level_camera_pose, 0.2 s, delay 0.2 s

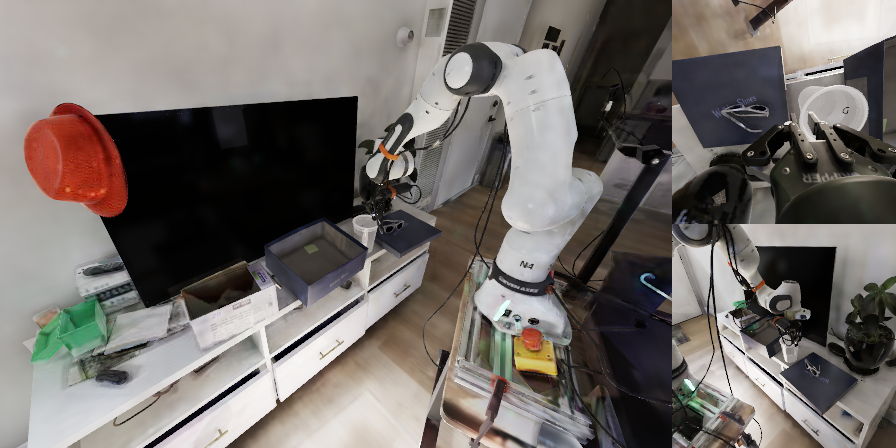R 196 589 1010, 1 100 0, -86 1 -50, 26. Camera 742, 1 53 85, 100 -3 0
R549647502501600500414501450026

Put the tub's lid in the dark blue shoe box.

R549647502501600500414501450000
